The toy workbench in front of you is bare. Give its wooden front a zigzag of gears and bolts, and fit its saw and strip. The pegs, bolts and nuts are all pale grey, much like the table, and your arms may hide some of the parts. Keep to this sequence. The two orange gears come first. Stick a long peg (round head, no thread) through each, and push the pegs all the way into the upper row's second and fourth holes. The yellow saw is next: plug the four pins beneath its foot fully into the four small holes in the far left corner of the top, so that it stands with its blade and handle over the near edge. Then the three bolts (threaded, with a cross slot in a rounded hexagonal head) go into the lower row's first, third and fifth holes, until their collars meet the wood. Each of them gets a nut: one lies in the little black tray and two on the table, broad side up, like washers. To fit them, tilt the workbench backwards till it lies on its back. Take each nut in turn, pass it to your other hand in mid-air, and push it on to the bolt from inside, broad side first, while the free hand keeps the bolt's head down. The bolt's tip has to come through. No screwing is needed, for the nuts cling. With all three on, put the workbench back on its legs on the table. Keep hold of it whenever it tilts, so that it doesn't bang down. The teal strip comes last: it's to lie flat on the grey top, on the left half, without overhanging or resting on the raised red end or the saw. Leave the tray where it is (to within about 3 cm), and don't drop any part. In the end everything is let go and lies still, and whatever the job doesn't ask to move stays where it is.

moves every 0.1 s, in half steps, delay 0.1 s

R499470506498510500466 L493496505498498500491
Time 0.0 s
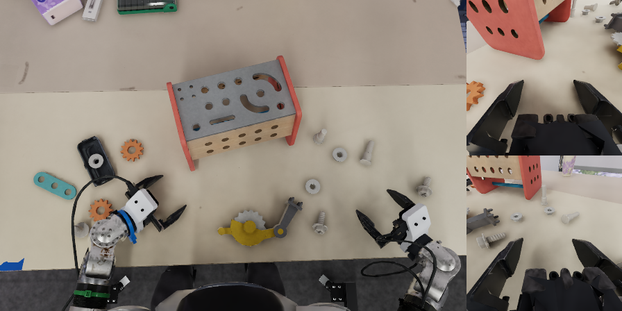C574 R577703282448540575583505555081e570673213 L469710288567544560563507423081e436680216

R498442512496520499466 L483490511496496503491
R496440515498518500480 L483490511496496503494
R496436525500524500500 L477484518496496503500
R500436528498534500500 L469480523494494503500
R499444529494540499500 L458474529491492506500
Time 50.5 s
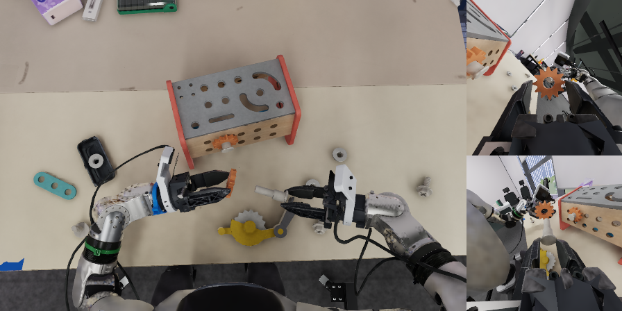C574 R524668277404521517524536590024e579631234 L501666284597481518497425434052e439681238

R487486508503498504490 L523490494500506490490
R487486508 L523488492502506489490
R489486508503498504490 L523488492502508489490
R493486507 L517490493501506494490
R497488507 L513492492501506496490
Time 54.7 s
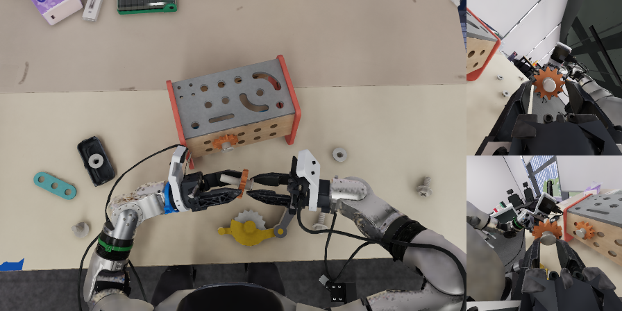C574 R509666282403519514520535591024e574630245 L506664284595474514489425434069e443683240

hold
hold
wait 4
L486504498
L469510497
L453514495
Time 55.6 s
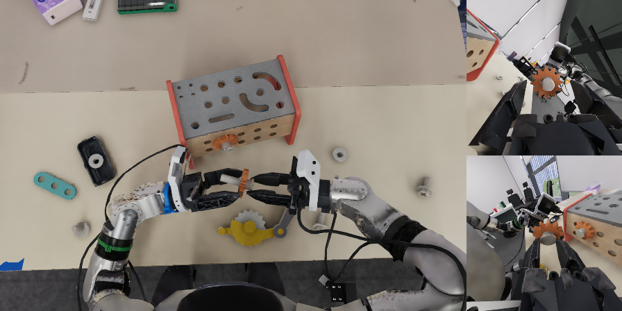C574 R509666282403519514520535591024e574630245 L505664283595473513488426434071e441682239

L447516496
L443504497502492510500
L441490497503488518500
L442470493505486519500
L446462494505484521500
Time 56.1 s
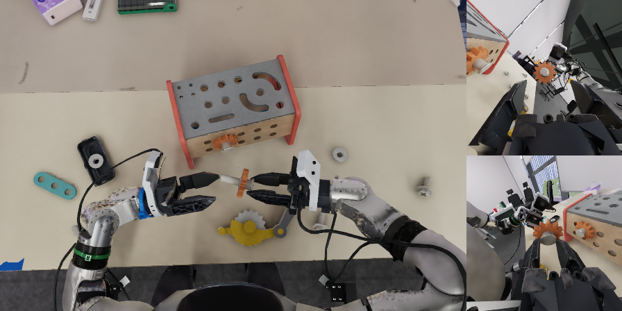C574 R509666282403519514520535591024e574630245 L493664282596481518497426433071e434678234

L448466494507484521500
Re507510493 L448470494508484523500
Re507510493 L447480496506484523500
R498494500 L447486496506482523500
R496492503 L447494496506482523500
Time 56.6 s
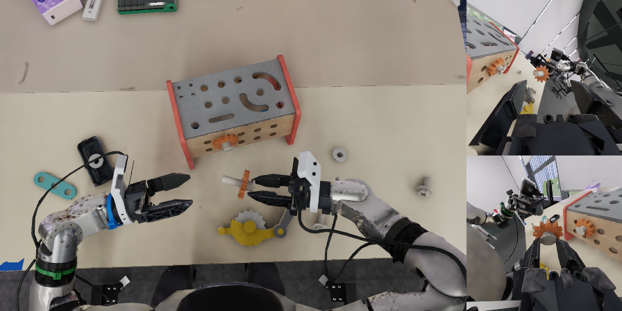C574 R509666282403518514520536591024e575631244 L483659280596495526515429431071e426670229

L447498496508482523500
R502504500 L445500499508482523500e489482471
L443504499508482525500e494486473
R510494496492506503490 L441510501508480527500
R519486493485510506490 L441514499506480527500
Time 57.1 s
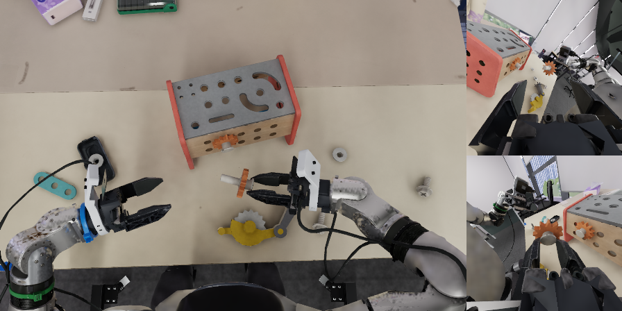C574 R509665282403519515520535591024e575631243 L473659278593508537533436431071e423666223

R530476487474516512490 L441514499506480527500
R536468482468518517490 L439516500506482527500
R535472480464520518490 L439516500507482529500
R531478481464520518490 L439516500507480529500
R518494489466524516490 L439516500507480529500
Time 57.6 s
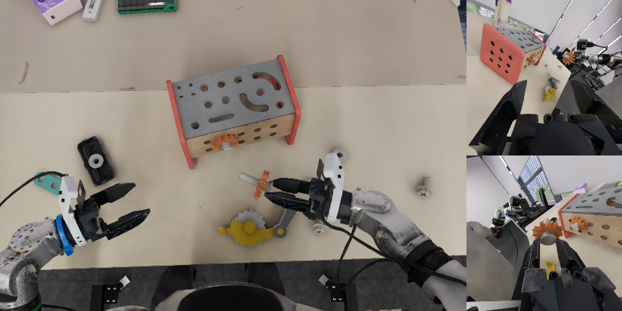C574 R518660280405514527530555578024e579630232 L461662277584523549553448433071e423663216

R513512494474528512490 L439516500506480527500
R504514497485518508490 L456510501505486519500
R502508498493510505490 L472506502504490512500
L485502505503494506500
L486502504501494504500
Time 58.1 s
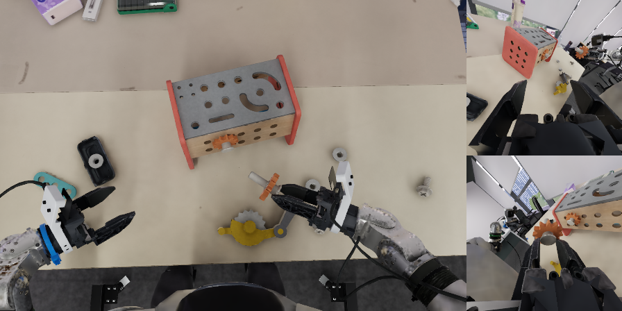C574 R520661279408513537536563569024e580630227 L455664276578530555563456436071e423662212

L488502502
L488502502
L490502504
L492502503
L494502503
